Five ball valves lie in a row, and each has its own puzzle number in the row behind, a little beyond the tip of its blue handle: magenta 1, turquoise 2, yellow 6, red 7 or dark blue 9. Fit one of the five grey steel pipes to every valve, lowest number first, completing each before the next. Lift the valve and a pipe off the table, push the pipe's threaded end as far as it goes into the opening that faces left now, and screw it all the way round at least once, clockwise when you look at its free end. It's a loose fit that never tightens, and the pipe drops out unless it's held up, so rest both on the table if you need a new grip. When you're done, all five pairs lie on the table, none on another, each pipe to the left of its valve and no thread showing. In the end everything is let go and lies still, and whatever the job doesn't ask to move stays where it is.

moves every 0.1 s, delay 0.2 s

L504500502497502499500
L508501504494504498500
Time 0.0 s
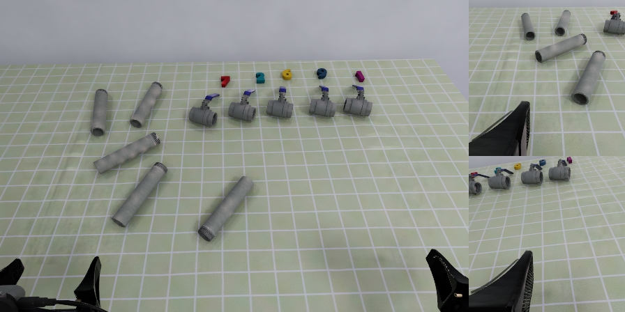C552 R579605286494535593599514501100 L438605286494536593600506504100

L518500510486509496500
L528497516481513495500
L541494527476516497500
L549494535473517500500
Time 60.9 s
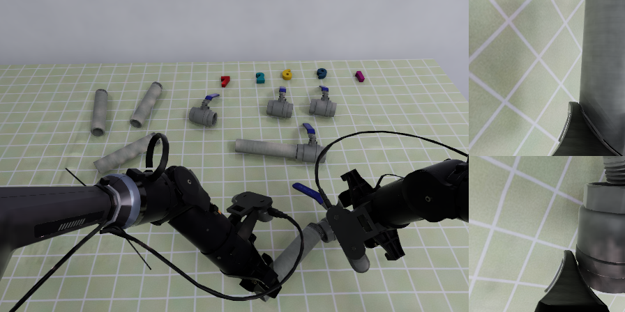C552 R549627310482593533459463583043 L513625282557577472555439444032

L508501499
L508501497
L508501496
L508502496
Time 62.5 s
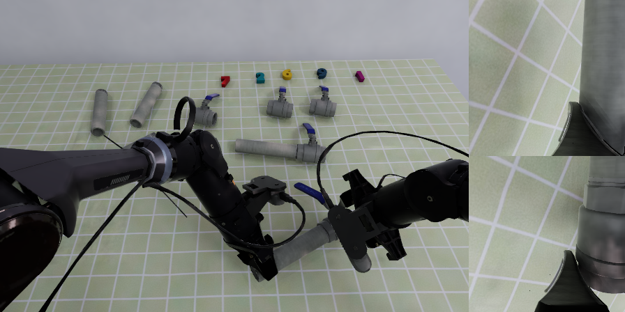C552 R549627310482593532459463584043 L512625288545577455538438432032

R498499501 L505500501
R498499501 L505500501
L505500501
L505500501
L504500501
R499501501 L504502501502501499490
R499502501 L504503502504501500490
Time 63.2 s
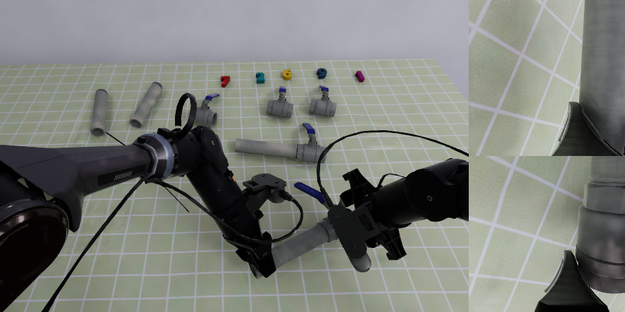C552 R549627310483593532459463584043 L512625289544577455536438430032

R499505501 L504506502509501502490
R499507501 L504509502513501504490
R499509501 L504512503518500507490
R499511500 L504514502521499508490
R498512500 L503515502525499510490
R498512500 L502515503528499511490
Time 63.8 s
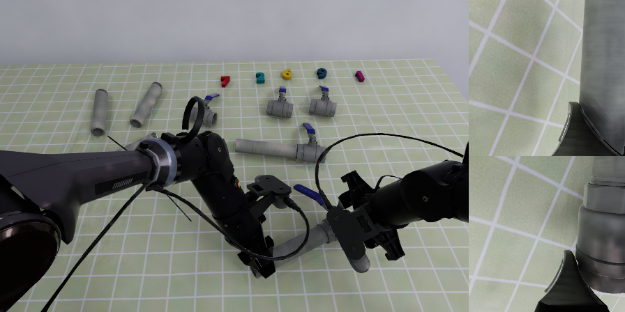C552 R549629310483593532458464583043 L512628290539585465539450422032

R498511501 L502515504530499512490
R498510501 L502514506531499512490
R498508502 L502512507531499511490
R499507502 L501510508531499511490
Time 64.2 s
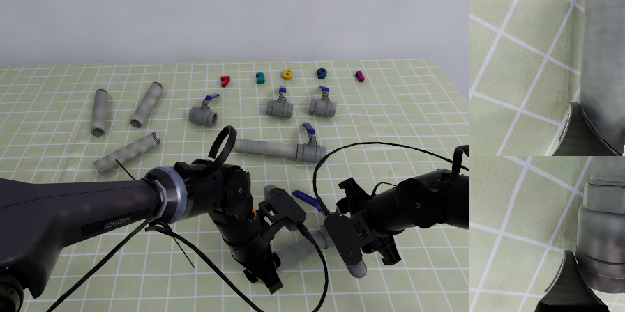C552 R549633310483594531458465584043 L512632289526596490544479413032

R499504503 L501508508530499510490
R499502502 L501506507528500508490
R500502501 L501505506523500507490
R502502500 L502504505519501505490
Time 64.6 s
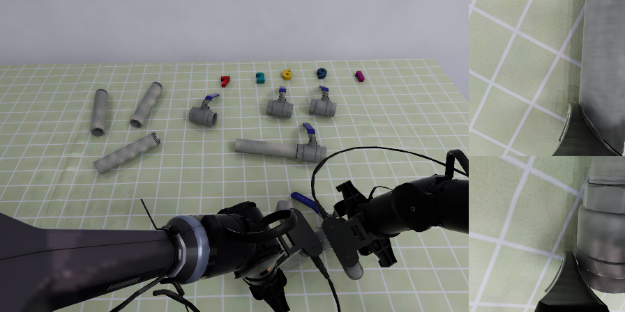C552 R549635310482593532458464583043 L511635290510597520545514412032

R503502499 L503504504514501503490
R503502498 L503504504511501502490
R503503498 L503502502503502499514
R503502498 L503499501496502497507
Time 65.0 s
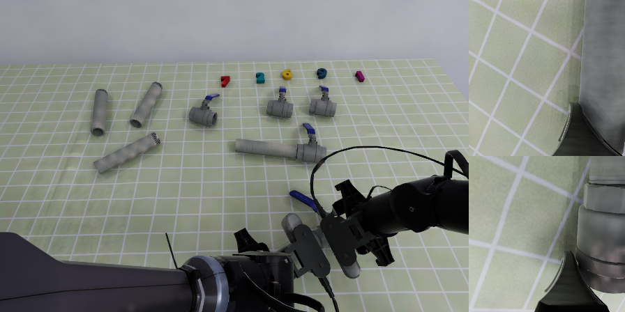C552 R548635311482593533459462583043 L510635291502592539543534417032

R503502498 L501497499485502494510
R502502497 L496497498476500492505
R501502497 L490499497467500490514
R501502497 L487502496462501488511
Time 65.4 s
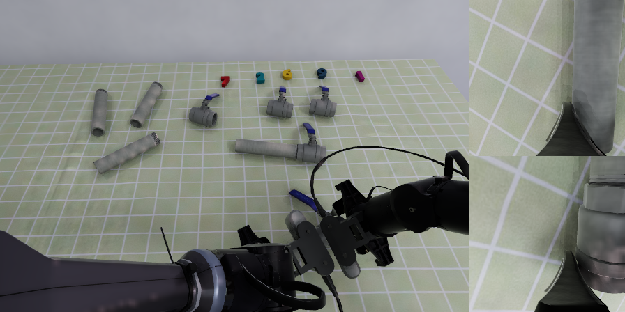C552 R548635311481592533460462583043 L512633290506595531542526413043

R501502497 L485505495459502487505
R501502498 L485508493458503486500
R501502498 L488511493461503487495
R501502498 L491512493465502488495
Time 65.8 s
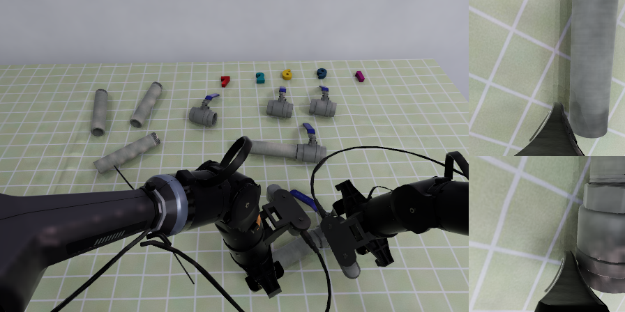C552 R548635311481592534460462583043 L509630290525596485540475412055

R501501498 L492512494473500492488
R501501498 L493512494480500496490
R500501498 L492511494488499500492
R500501498 L492511495493499502500
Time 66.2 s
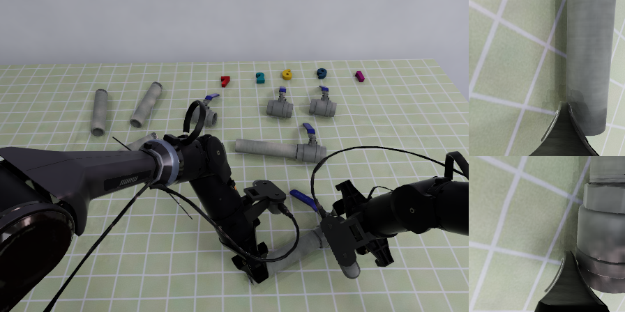C552 R548635311481592534460462583043 L509631290537583458532446422044

R501501498 L491511496495498504500
L491511495495498505500
L491511495496498505500
L491511495496498505500
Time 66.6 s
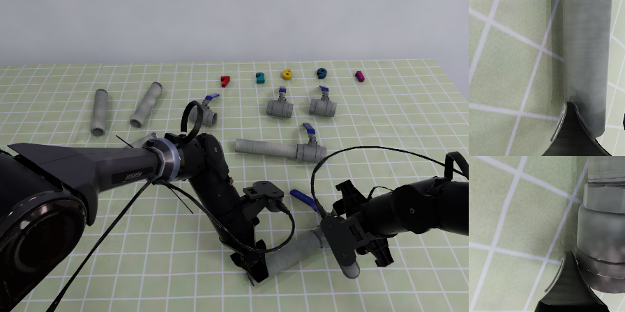C552 R548635311481592534460462583043 L509631289539579453530441425039

L493509496501498507484
L494507497506498508484
L498504500519498513492
R500501499 L501502502530499516500
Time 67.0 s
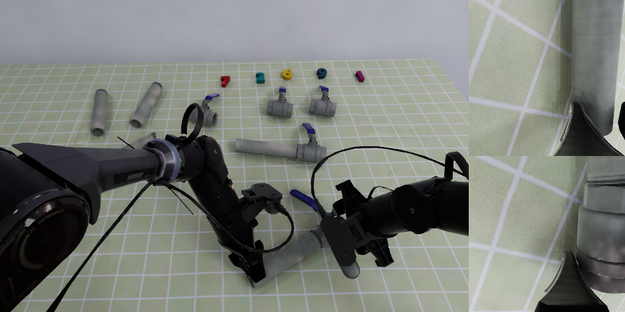C552 R548635311481592534460462583043 L508632289538580453533441426029

L503502503541498521500
L502503505548498523500
R499501499 L501504506552498524500
L500504508553498523500
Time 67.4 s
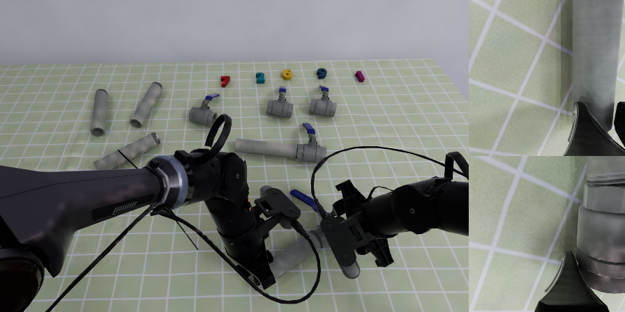C552 R548635311481592534460462583043 L509631287517598488543481412024

L498505510549498521500
L497506511545498519500
L496505510533498515500
L496505508524498511500
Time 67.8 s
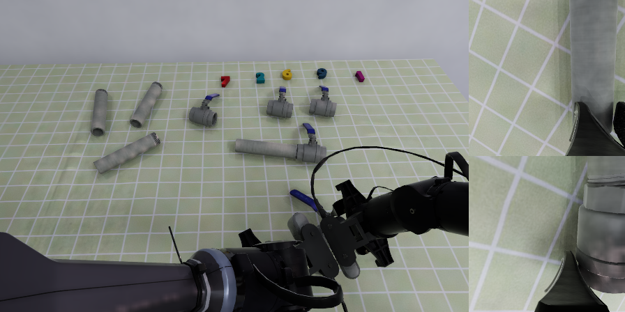C552 R548635311482592534460462583043 L511632287495593536542534416023

L496505506509499505515
L497504504498500499515
L497503502483501492516
L498501499472503486509
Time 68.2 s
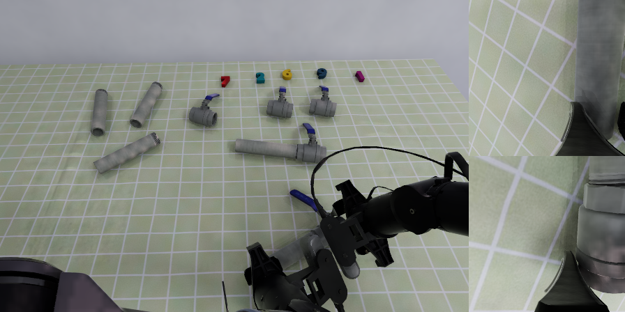C552 R548635311482592534460462583043 L510633289485582556538557427033

L499499497462504479514
L499498497456504475511
L500499497453505472505
L502498497452505470500
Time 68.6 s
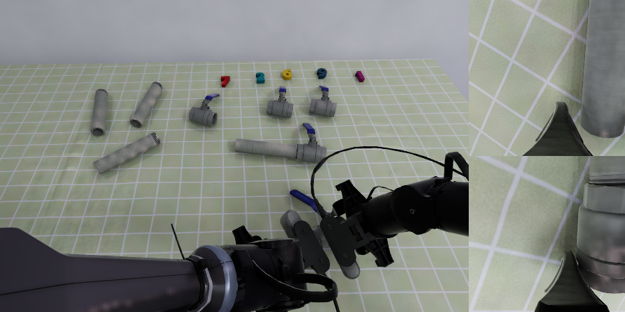C552 R548635311482592534460462583043 L507634289496597525544524414053

L506496499457504472494
L506498498460504476494
L505499497471503482488
L504499497479503487491
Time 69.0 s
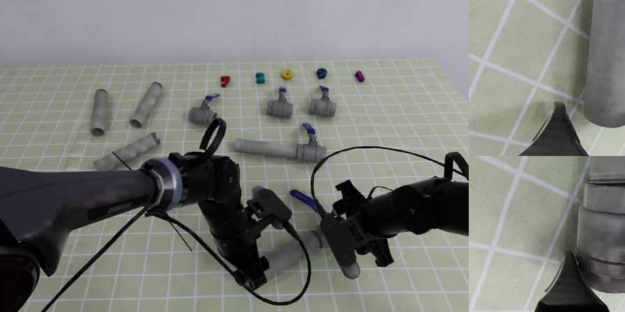C552 R548635311482592534460462583043 L506634289525593472542464417052

L503499498490502493500
L502499499496501496500
hold
hold
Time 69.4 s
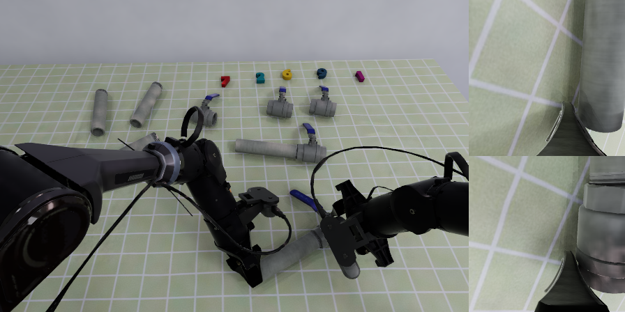C552 R548635311482592534460462583043 L507634288536580451534440427042

hold
hold
hold
L501499501504500502481
L502499501509500505481
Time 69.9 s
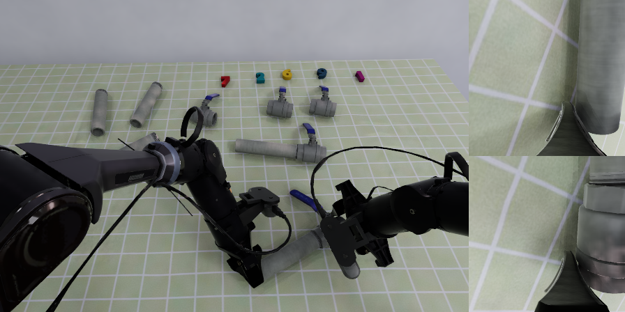C552 R548635311482592534460462583043 L507634288537579451533440427042

L503498504521498510491
L506497505531498515492
L507496506542497519492
L506496507548497521490
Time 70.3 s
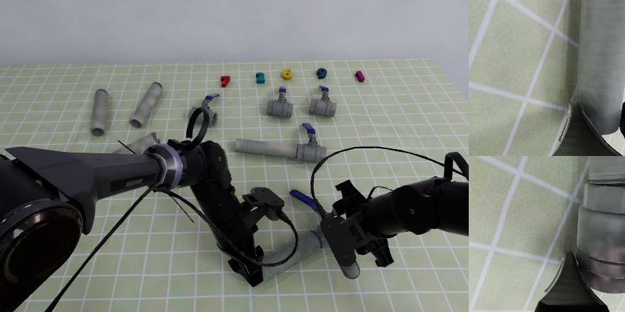C552 R548635311482592534460462583043 L507634288531587461537451421032

L506496507552498521490
L506496507553499521490
L505496508550500519490
L505496508546501517490
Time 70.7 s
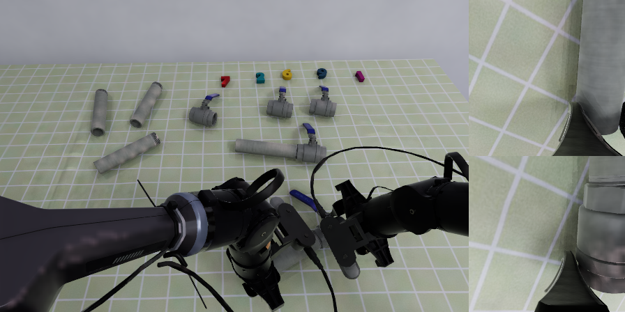C552 R548635311482592534460461583043 L508634288503600508546506411032

L506497508534501512490
L506497507525501507490
L507497504510502500514
L508497503499502495507
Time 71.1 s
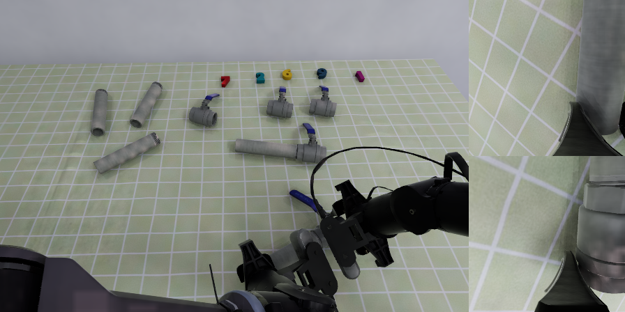C552 R548635311482592534460461583043 L507634288483584551539553425032

L506496502484503488510
L504496500473503483506
L502496498462504478514
L500498496456504475511
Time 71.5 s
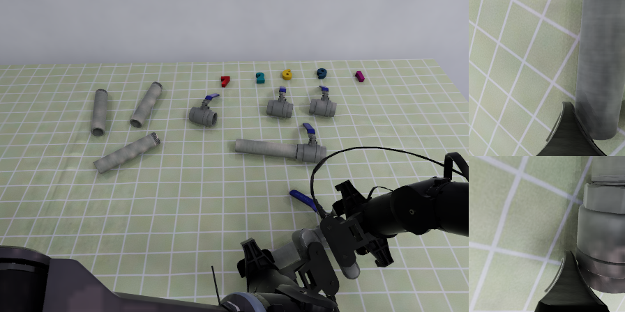C552 R548635311482592534460461583043 L508634289487587547540548422043

L500498496453505472505
L503497498452504470500
L507495500457504472494
L506497497460504476494
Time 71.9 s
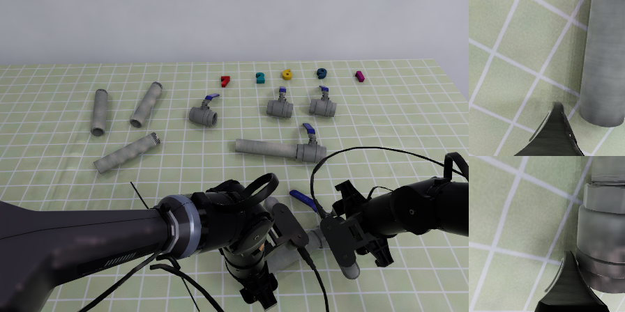C552 R548635311482592534460461583043 L505634289510599497545493411055

L505498496471503482488
L504499496479503487491
L503499498490502493492
L502499499496501497500
